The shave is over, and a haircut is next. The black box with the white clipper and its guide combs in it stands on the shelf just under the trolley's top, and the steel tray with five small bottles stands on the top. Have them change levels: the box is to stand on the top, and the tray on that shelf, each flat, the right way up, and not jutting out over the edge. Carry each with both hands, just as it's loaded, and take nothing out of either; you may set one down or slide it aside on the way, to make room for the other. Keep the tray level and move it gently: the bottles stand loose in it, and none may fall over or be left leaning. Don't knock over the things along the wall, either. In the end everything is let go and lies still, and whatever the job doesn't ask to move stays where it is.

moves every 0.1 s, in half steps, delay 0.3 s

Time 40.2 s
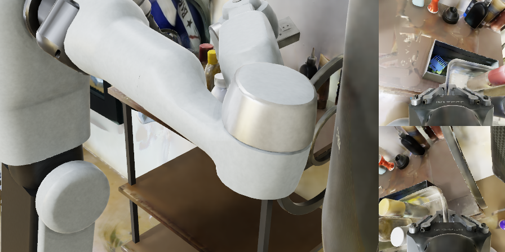C531 R534639500516584552542542420011e518573369 L494640546547587517574472439005e407569609

R483512470 L479506472e532480493
R485512469 L480506470e532478493
R488510474 L484506476
R485520477496498502490 L483516480
R484528481 L480524483
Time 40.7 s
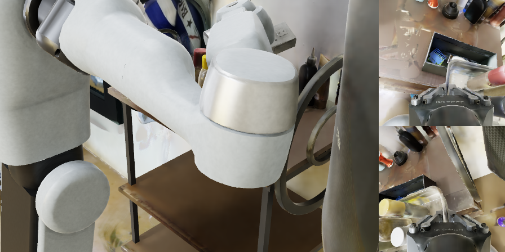C531 R531639494515584553542543420011e512565364 L490640539547587517574472439005e414565608

R480534480 L477528481
R483530483 L480524483499502504495e518492494
R485530487 L482526487e514490496
R486532491 L484528494
R484536491 L483532496
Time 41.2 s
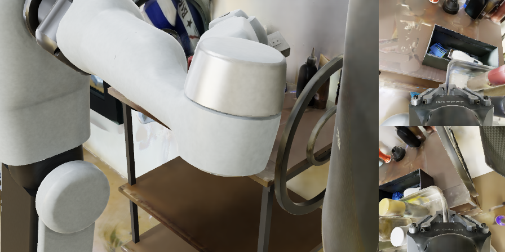C531 R528642490515584552543542420011e508561362 L487644536547587517574472439005e418565607

R484540491 L481534495
R485538493 L481532495
R485536493 L481532495
R485536493 L483532496
R484538491 L481534495
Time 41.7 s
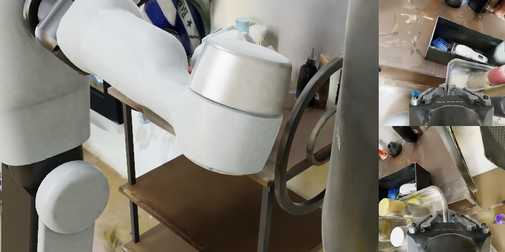C531 R526649490515584552543542420011e509561363 L485650535547587517574472439005e419566606

R484540491 L481534495e508512496
R485538493 L481532495
R485536493 L483532496
R486538491 L484534494
R486540491 L484534494
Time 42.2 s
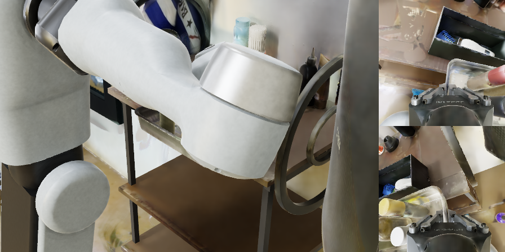C531 R523655489515584552543542420011e511563364 L482657535547587517574472439005e419569606

R484538491 L481534495e496538499
R485536493 L483532496e490542499
R485538493 L483532496
R487538494 L484532497
R485538493 L483534496
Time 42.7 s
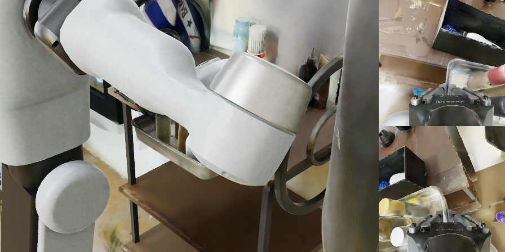C531 R521662489515584552543542420011e513565365 L480663534547587517574472439005e419573606

R485538493 L483534496e481546497
R485536493 L484532497e476552498
R484538494 L483534499
R487538497 L484534500
R485538496 L484534500e477540496
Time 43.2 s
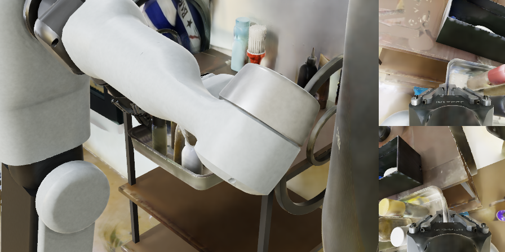C531 R519669489515584552543542420010e515570367 L477671534547587517574472438005e416581606

R485538496 L484534500e470546495
R485536496 L484534500
R488536498 L487534502
R488538498 L487534502e471536494
R488538498 L487534502e465542492
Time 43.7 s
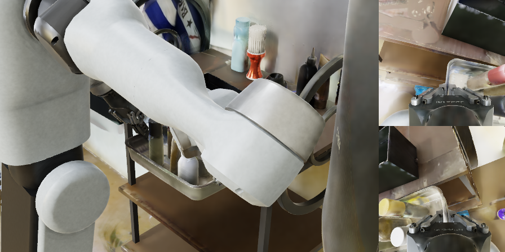C531 R517676490515584552543542420010e517575369 L475678535547587517574472438005e410589606

R487538497e496534505 L486534501
R490536499e495534503 L489532504
R488538498 L489534504502500501495e471532491
R490538499 L489534504e465536489
R487538500 L487534502
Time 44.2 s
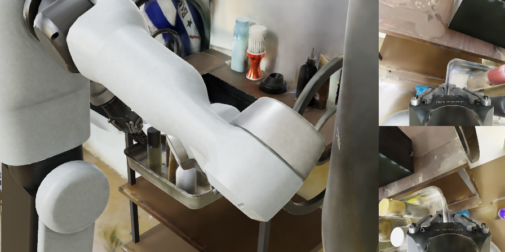C531 R516683491515584552543542420010e518581370 L474685536547587517574472439005e404596604

R487536500500500500491 L489534504
R488536498 L489532504
R487538500 L486534504e467526490
R489536501 L488534505e461530488
R487538500 L489536504
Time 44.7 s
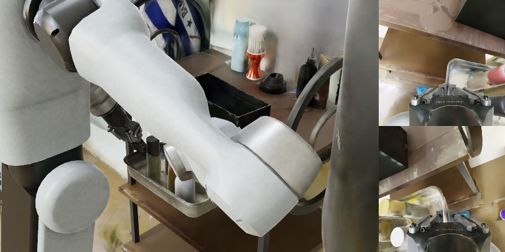C531 R515690492515584553543542420010e518588372 L474692537547586518574472438005e398601603

R489536501 L490534505
R489534501 L489532504
R489536501 L488532505e471522488
R489536501 L488534505e468524486
R487536502 L489534507502498501495
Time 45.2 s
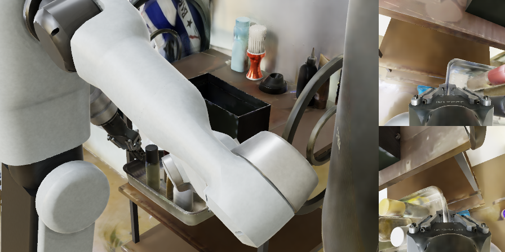C531 R514697494515584553543542420010e518594374 L473699539547587518574472439005e393605601

R489536504 L491534508
R489536501 L489532507
R487536502 L489532507e476512491
R488536505499500502491e488532508 L489532509e472514490
R488536505e488534508 L489534509
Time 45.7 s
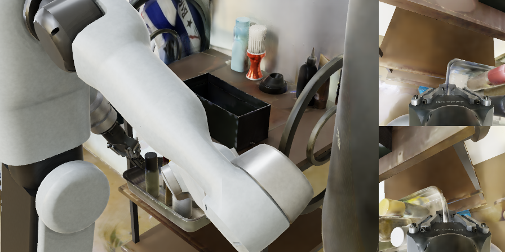C531 R513704496515583553543542420010e517600377 L472705541547586519574473439005e388609599

R490534505 L489532509
R490532505 L489530509
R489532507498500499491 L488530511
R488534508 L488532511e479510490
R488536508 L488534511500500500495e478512489
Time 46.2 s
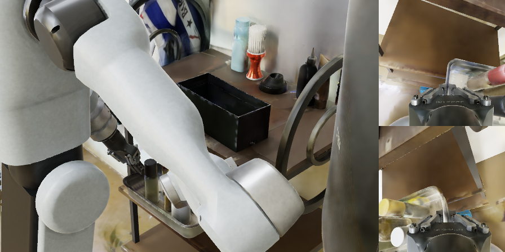C531 R513711499516583553543543421010e516606380 L471712544547586519574472439005e385611597

R491534508 L490532512
R489532507 L490528512
R489530509 L491528514
R489532509 L491530514
R491532511 L491530516
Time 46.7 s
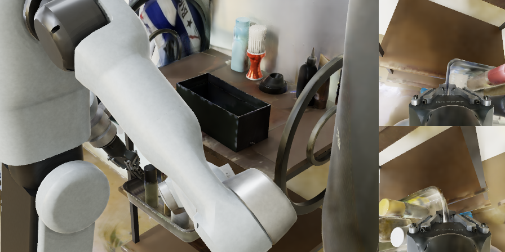C531 R512717503517583553544542421010e515612383 L471718547548586519574472439005e381612596

R490532512 L490530515
R491530511 L490528515e486510491
R489530509500498500491 L490528515e485510490
R490530512 L490530515
R490532512 L491530516
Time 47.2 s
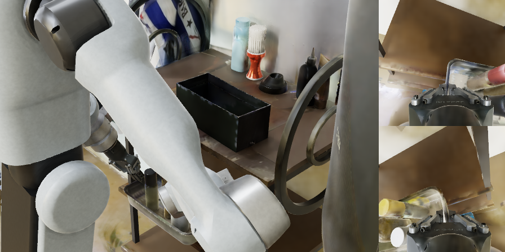C531 R512723507517583553543542420010e514618388 L470724551548585519574472438005e381612596

R490532512 L491530516502500501495
R491530511e486524514 L491528514
R491530511e484524513 L491528514
R491532511 L491530514
R491532511 L491530514
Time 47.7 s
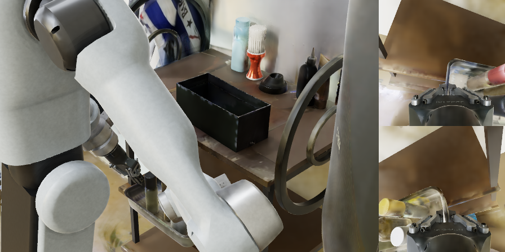C531 R512729511517582554544543421010e513623392 L470730556549585519573472438005e379614595

R491532511 L491530514
R492530509 L493528512e493514489
R492530509 L493528512502498501495e492514488
R491530511498500499491 L491530514
R491532511 L493530515
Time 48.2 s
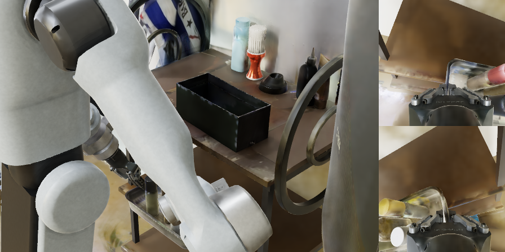C531 R511735515517582554544543421010e510628396 L470736560549585519573472438005e379615594

R490532512 L491530516
R491530511 L493528515
R495528512 L497526516
R498528514500498500491 L500526516
R500528516 L499526517500500500495
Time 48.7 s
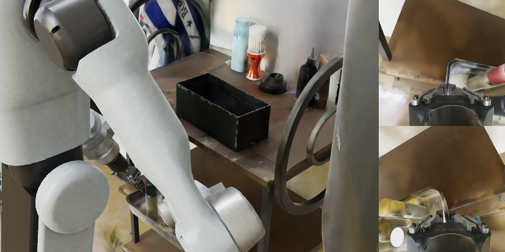C531 R511741520518582555544543421010e508632401 L469742564549585521574472438005e378617592

R498528514 L499528517
R497526513 L497526516
R501522514 L501522517
R506520515498498499491 L507520519500498500495e499514489
R509518518 L510518519e499514489
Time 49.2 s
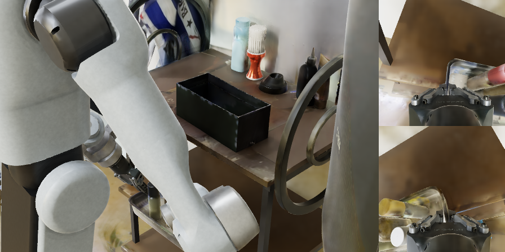C531 R513746524518581555545544422010e507636407 L471747569550584521573472438005e379618592

R507520516 L509518521
R506518515 L507516519
R508514515e491512516 L511514517502500501495
R513512516500500500491e491510516 L516510519
R516510516 L517508520
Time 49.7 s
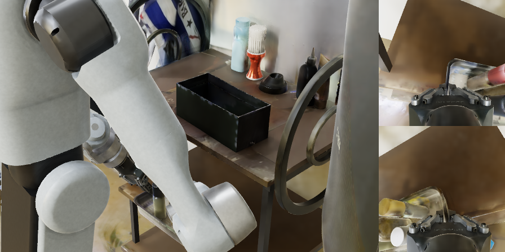C531 R516749530518581556545543422010e507638412 L474751574550584521573472438005e380620590

R516510516 L517508520501500498495
R514508514498500499491 L516508519
R511508512 L514508517
R509510511 L513506516
R511508512500500500491 L513504516
